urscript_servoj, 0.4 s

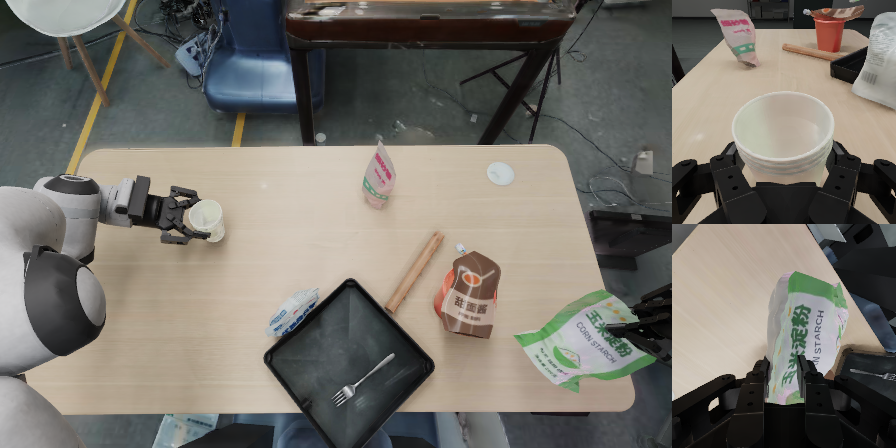R joints -18 -20 -19 -137 6 112 43, 350 -474 295, 4 23 -97, -81 58 10, 22. L joints 16 42 14 -102 -64 90 104, 561 313 94, 6 -91 -40, -100 -6 0, 66. Camera 235 -23 903, 38 3 -92, 7 -100 0
servoj([-0.3157, -0.3551, -0.3371, -2.3918, 0.1017, 1.9548, 0.7544]) # right
rq_move(188) # right
servoj([0.2723, 0.7253, 0.2479, -1.7807, -1.1177, 1.5637, 1.8179]) # left
rq_move(57) # left

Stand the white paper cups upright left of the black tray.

servoj([-0.3089, -0.3161, -0.3444, -2.4452, 0.1193, 2.0415, 0.7369]) # right
rq_move(255) # right
servoj([0.2741, 0.6672, 0.2595, -1.8869, -1.0993, 1.5798, 1.8663]) # left
